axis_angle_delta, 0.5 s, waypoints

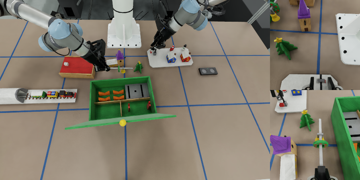R 379 -107 101, 0 47 -88, 100 -1 0, 17. L 199 197 90, 3 -50 -87, -100 -6 0, 32. Camera 804 7 707, -41 7 -91, 6 100 5

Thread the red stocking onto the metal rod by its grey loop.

right rotation: 0.05 -0.01 1.00 0.1; gripper: 0.0
left position: 0.0 -0.5 -0.6; rotation: -0.98 -0.17 -0.02 0.1; gripper: 3.2
